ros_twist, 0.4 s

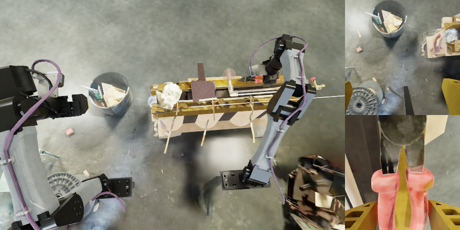R 475 -471 30, 6 -4 -100, 100 2 6, 49. L 272 344 304, 47 -1 -88, 1 -100 2, 93. Camera 19 17 866, 32 -2 -95, -6 -100 0

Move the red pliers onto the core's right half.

right_twist: {linear: {x: 0.005, y: 0.001, z: -0.037}, angular: {x: 0.00, y: 0.08, z: 0.00}}
right_gripper: {position: 0.006}
left_twist: {linear: {x: 0.000, y: 0.000, z: 0.000}, angular: {x: 0.00, y: 0.00, z: 0.00}}
left_gripper: {position: 0.093}
